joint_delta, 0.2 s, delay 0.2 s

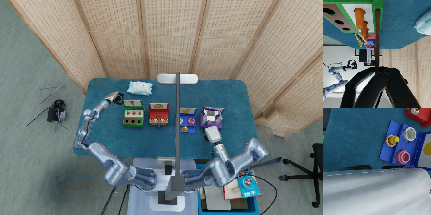R joints 30 -75 -21 -114 -79 99 -33, 303 -246 171, 23 43 -87, 89 27 37, 18, tips -6 99 110, -24 114 139, -25 80 84, -39 82 69, -57 80 62. L joints -40 -69 -23 -47 134 29 -93, 536 323 177, -1 -90 -43, 100 0 -1, 6, tips 22 96 106, 53 104 134, 46 80 85, 53 84 62, 67 80 48. Camera -134 30 1366, 47 1 -88, 3 -100 0

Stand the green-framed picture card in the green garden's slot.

R500500500500500500500506i500500500r500500500 L505509471449493437559494t500500500i500500500
